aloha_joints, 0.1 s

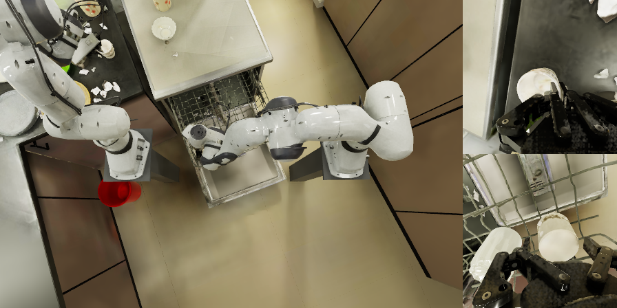R joints 94 84 -8 -72 22 161 -21, 43 199 -278, 0 11 -99, -100 -4 -1, 88. L joints -1 9 20 -148 -45 155 20, 426 614 49, 15 -20 -97, -60 76 -25, 9. Camera -254 28 1129, 18 -1 -98, -1 -100 0
[-0.022, 0.164, 0.354, -2.577, -0.783, 2.706, 0.348, 0.11, 1.648, 1.459, -0.144, -1.252, 0.389, 2.804, -0.368, 1.00]

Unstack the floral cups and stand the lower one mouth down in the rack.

[-0.033, -0.032, 0.415, -2.612, -0.500, 2.607, 0.114, 0.00, 1.660, 1.255, -0.147, -1.463, 0.400, 2.805, -0.397, 0.99]
